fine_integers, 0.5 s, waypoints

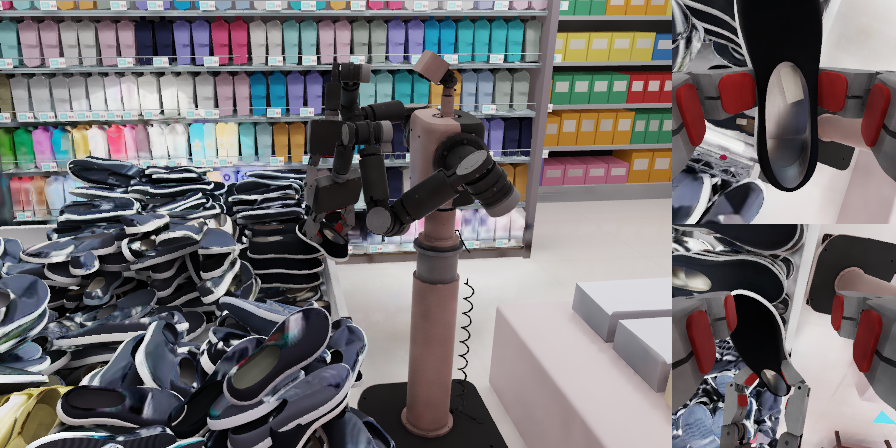R 365 -76 418, 8 17 -98, -99 -13 -10, 106. L 378 75 346, 10 -48 -87, -93 -35 8, 23. Camera 525 1774 1015, -10 -93 -34, -99 10 0
36471,-7562,41788,-22386,19391,707,10573,37813,7517,34622,22728,-15380,5133,2310

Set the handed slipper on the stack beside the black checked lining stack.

36470,-7559,41792,-22387,19389,708,10573,36817,6036,35011,21610,-16679,5321,213
